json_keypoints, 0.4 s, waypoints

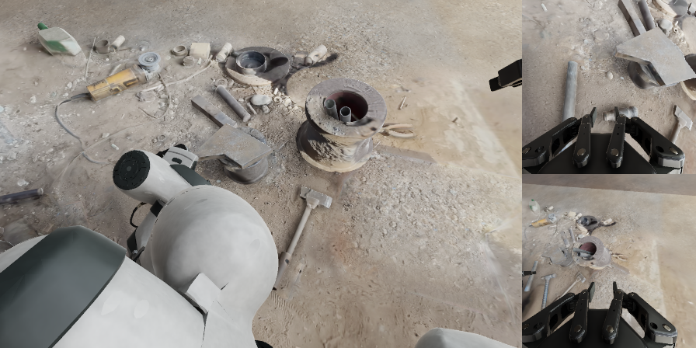R 461 -414 467, 53 18 -83, 27 -96 -4, 42. L 429 201 106, 39 -7 -92, 34 -92 21, 41. Camera -16 -3 845, 59 3 -81, 3 -100 -2
{"right": {"points": [398.1, -436.2, 566.6, 453.0, -384.5, 468.2, 469.5, -444.3, 465.5]}, "left": {"points": [382.1, 209.5, 216.0, 439.6, 173.0, 112.5, 419.0, 229.4, 99.5]}}

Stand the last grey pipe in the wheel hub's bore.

{"right": {"points": [398.2, -436.2, 566.7, 453.0, -384.4, 468.3, 469.5, -444.4, 465.6]}, "left": {"points": [349.9, 269.7, 188.0, 403.1, 257.2, 76.8, 380.8, 314.9, 76.8]}}
